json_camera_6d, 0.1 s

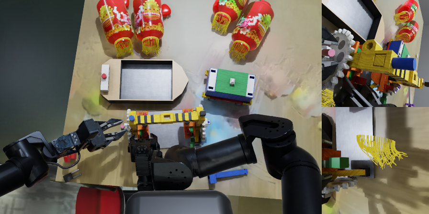R -56 103 1054, -6 -26 96, -100 5 -5, 45. L -135 68 1060, 78 -25 58, 43 88 -20, 26. Camera 1162, 0 -24 -97
{"right": {"position": [-0.056, 0.103, 1.054], "rotation": [0.038, 0.965, 0.261, -0.998, 0.052, -0.045], "gripper": 0.045}, "left": {"position": [-0.135, 0.068, 1.060], "rotation": [0.456, -0.406, -0.792, 0.434, 0.878, -0.201], "gripper": 0.026}}

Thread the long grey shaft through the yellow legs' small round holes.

{"right": {"position": [-0.055, 0.106, 1.045], "rotation": [0.039, 0.965, 0.260, -0.998, 0.052, -0.045], "gripper": 0.046}, "left": {"position": [-0.135, 0.068, 1.060], "rotation": [0.456, -0.407, -0.792, 0.434, 0.878, -0.201], "gripper": 0.027}}
